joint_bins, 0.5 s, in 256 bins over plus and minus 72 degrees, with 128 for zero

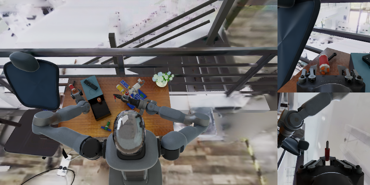R joints -12 43 -49 114 -42 4 23, 401 130 316, 29 93 24, -17 -19 97, 11. L joints 150 24 -76 -95 -110 -28 -50, 585 537 74, 75 50 -44, 54 -84 -6, 55. Camera -157 -35 1370, 48 -1 -88, -2 -100 0

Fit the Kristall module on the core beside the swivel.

128 128 128 128 128 128 128 0 133 134 122 142 112 131 137 137
